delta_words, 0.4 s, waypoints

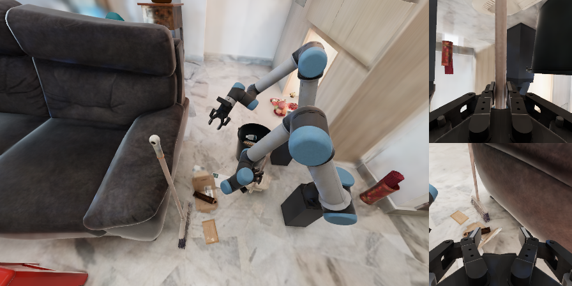R 60 717 809, -50 62 -61, -78 0 63, 60. L 363 886 590, 81 24 54, -56 4 83, 17. Camera 1177, 6 74 67, 100 -8 0

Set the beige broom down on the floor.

R right 0 open 1 L down 10 tipaway 0 close 17
